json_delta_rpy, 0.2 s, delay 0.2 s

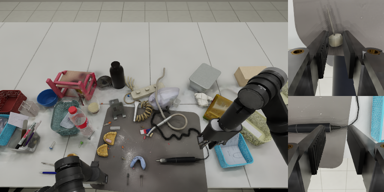R 451 -353 144, 0 -1 -100, 0 -100 1, 27. L 342 70 21, 1 -1 -100, 0 -100 1, 18. Camera 254 -114 771, 57 0 -82, 0 -100 0

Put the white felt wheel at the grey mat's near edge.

{"right": {"grip": 0.40}, "left": {"position": {"x": -0.7, "y": -0.7, "z": -0.1}, "rotation": {"roll": 0.0, "pitch": -0.1, "yaw": -0.1}, "grip": 0.39}}
